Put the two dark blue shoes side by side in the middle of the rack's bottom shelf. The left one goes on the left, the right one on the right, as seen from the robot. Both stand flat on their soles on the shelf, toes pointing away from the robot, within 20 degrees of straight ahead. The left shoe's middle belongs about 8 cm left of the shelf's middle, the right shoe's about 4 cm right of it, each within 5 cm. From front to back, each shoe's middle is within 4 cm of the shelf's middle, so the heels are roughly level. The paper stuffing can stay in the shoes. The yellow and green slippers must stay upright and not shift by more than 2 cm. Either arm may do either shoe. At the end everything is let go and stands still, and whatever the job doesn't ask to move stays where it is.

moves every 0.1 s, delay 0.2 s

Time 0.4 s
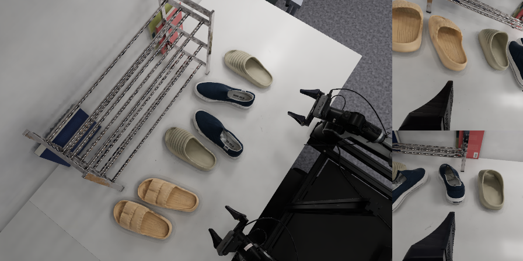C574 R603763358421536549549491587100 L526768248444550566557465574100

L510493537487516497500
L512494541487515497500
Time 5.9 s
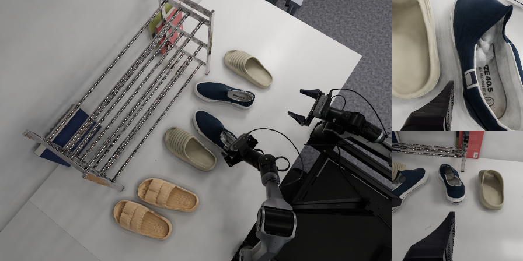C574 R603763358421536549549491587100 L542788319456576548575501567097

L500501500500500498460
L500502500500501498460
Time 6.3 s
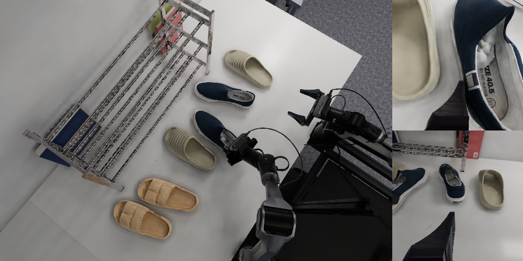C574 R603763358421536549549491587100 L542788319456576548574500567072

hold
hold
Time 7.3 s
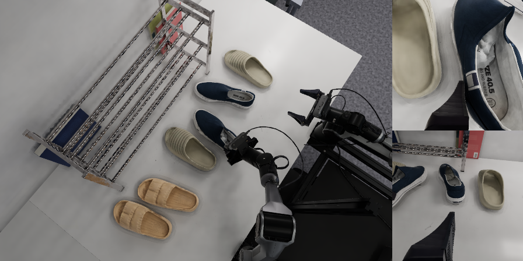C574 R603763358421536549549491587100 L542781319459578548575498566072

L475465492500496502490
L486479495500497502490
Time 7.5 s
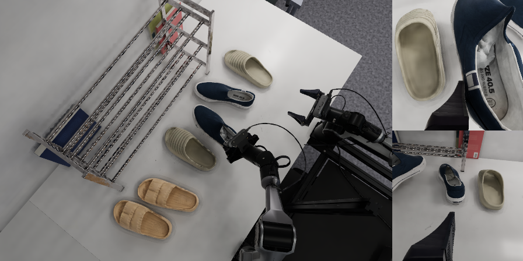C574 R603763358421536549549491587100 L539772319459577549575498566072

L496488498
L501489500
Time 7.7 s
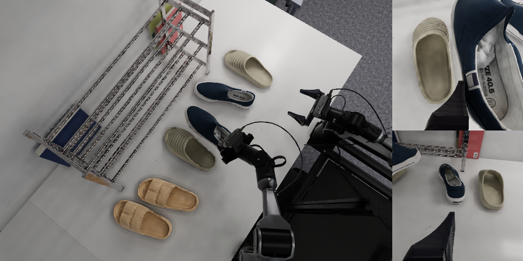C574 R603763358421536549549491587100 L534768318456577547573499569072

L501489500
L501489500
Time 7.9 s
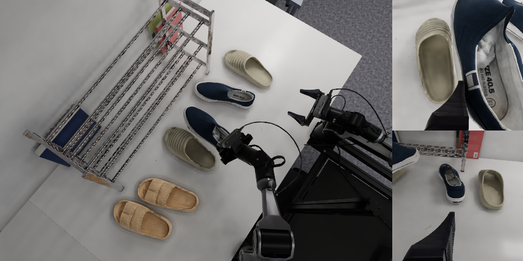C574 R603763358421536549549491587100 L533768317456577546572500569072

L501491500
L502493501
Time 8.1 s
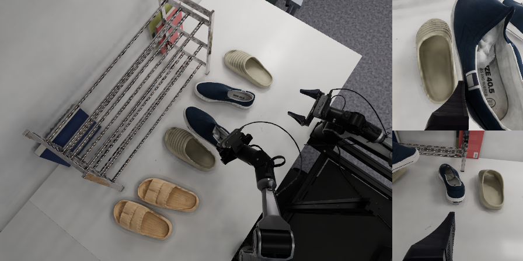C574 R603763358421536549549491587100 L533767317456577546572500569072

L501497501
hold
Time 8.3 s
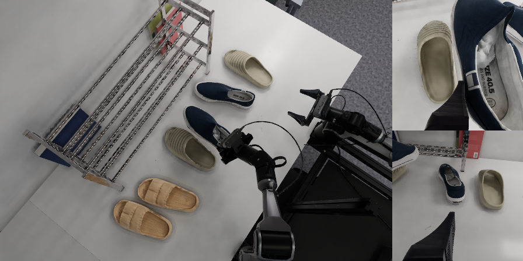C574 R603763358421536549549491587100 L533766317455576547572500569072

hold
hold
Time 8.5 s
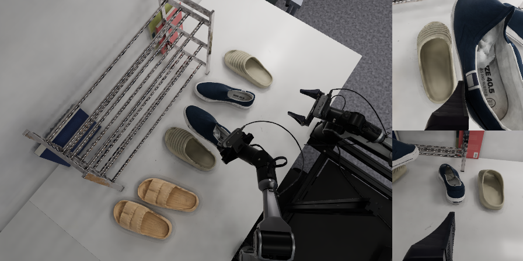C574 R603763358421536549549491587100 L534765317455576547572499569072

L485497497500498500490
L471495493500496501490
L473496494500496501490
L468498493500495500490
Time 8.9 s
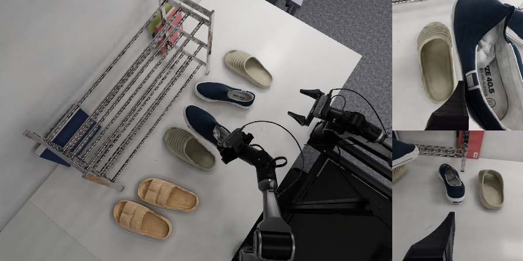C574 R603763358421536549549491587100 L532764317455576547572500570072

L465499493500495500490
L463499494500495499490
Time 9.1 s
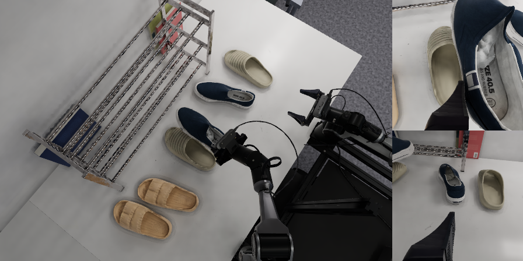C574 R603763358421536549549491587100 L526763315452575545569500573072

L459498495500494499490
L458498496501495499490
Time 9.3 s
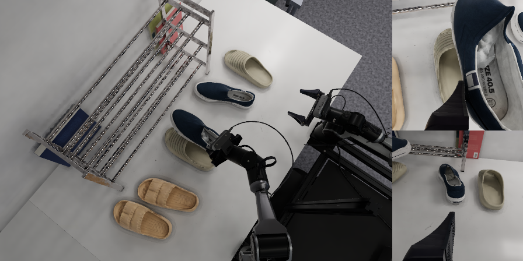C574 R603763358421536549549491587100 L521763314450576543567501575072

L460500498501495499490
L460503500501496498490
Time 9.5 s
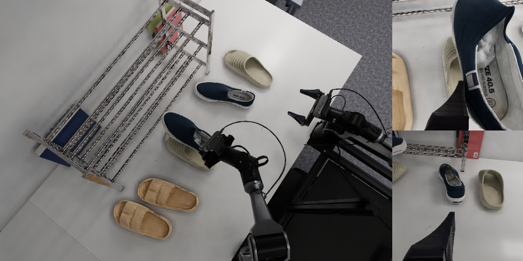C574 R603763358421536549549491587100 L514762312449576541563501577072

L459504503501496498490
L460505504501496498490
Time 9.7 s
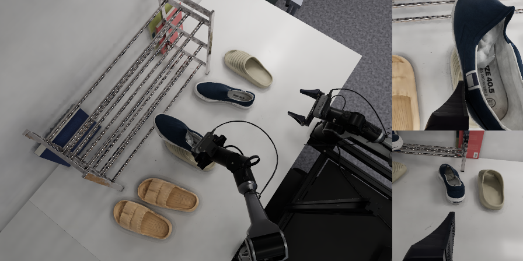C574 R603763358421536549549491587100 L507761311447575539561501580072

L459505508501497499490
L459505512
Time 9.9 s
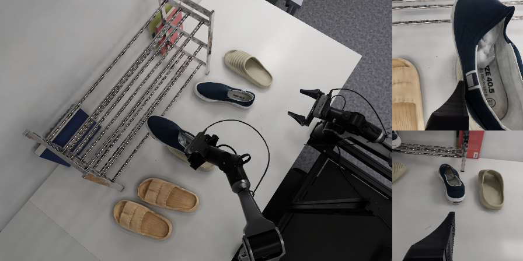C574 R603763358421536549549491587100 L500761311447576538558501581072

L461505514501499499490
L461505518
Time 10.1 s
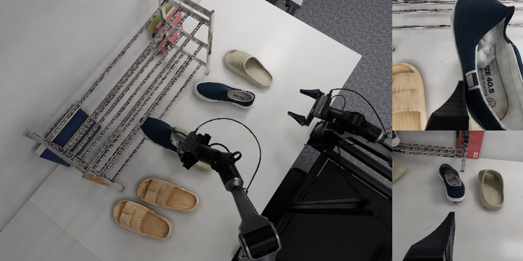C574 R603763358421536549549491587100 L493762312446576536556501583072

L461505522
L463506522
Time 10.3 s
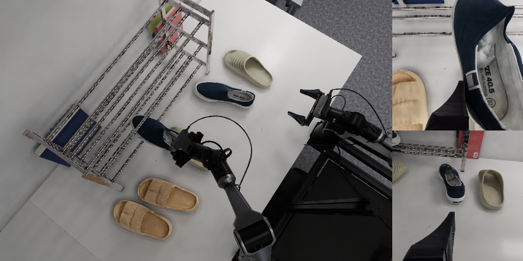C574 R603763358421536549549491587100 L486762314445576535555501584072

L464506522500501500490
L465507522
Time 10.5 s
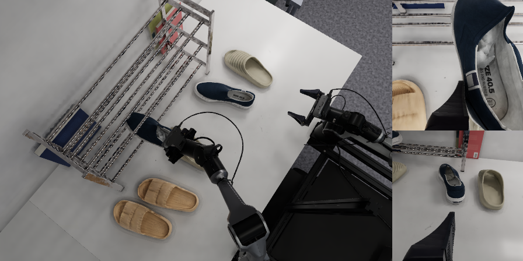C574 R603763358421536549549491587100 L480762317445576536555500583072

L469506520
L473506517
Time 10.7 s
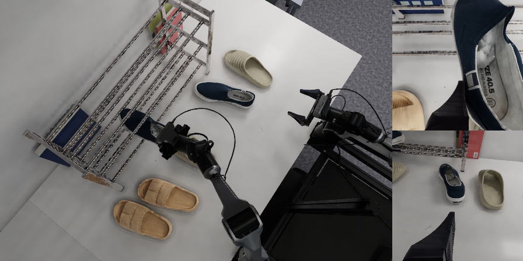C574 R603763358421536549549491587100 L474762321445576536555500583072

L477506515
L480505513
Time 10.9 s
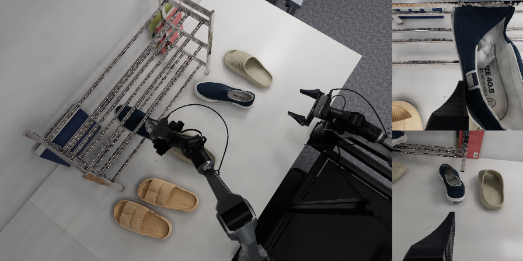C574 R603763358421536549549491587100 L469763324445576536556501583072

L483505510
L489504506
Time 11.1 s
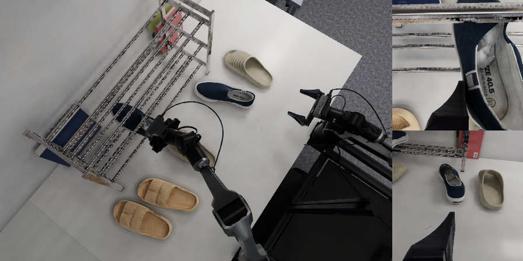C574 R603763358421536549549491587100 L466764327446576536556501583072

L491506504
L492508504
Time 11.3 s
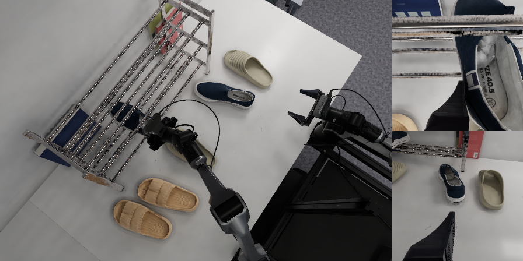C574 R603763358421536549549491587100 L464764328446576535556501583072

L492509505
L493508504
